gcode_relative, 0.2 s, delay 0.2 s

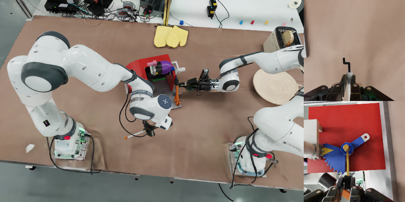R 346 -123 97, -10 100 0, -1 0 -100, 13. L 34 82 79, -8 26 -96, -89 -45 -5, 9. Camera -283 28 1110, 44 3 -90, 9 -100 1

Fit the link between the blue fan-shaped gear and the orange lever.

T1 G91 G1 X0.0 Y0.0 Z0.0 A0.0 B0.0 C0.0 S0.0
T2 G91 G1 X0.0 Y-0.2 Z-0.3 A0.0 B0.0 C0.0 S0.1
